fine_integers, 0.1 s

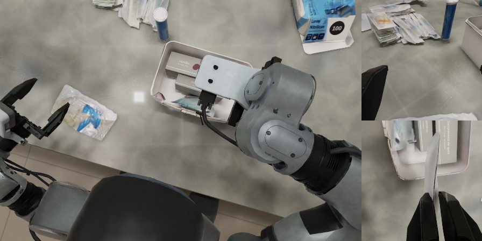R 269 -71 243, 16 10 -98, 99 -7 15, 6. L 158 289 172, 91 -32 -25, -32 -95 3, 82. Camera 157 4 695, 7 2 -100, 31 -95 0
26888,-7085,24311,22564,21162,2932,559,15755,28855,17214,22998,-3484,17625,8174

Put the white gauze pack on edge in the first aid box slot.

26680,-5603,25304,22833,21068,2499,0,15753,28830,17240,22985,-3501,17630,8180
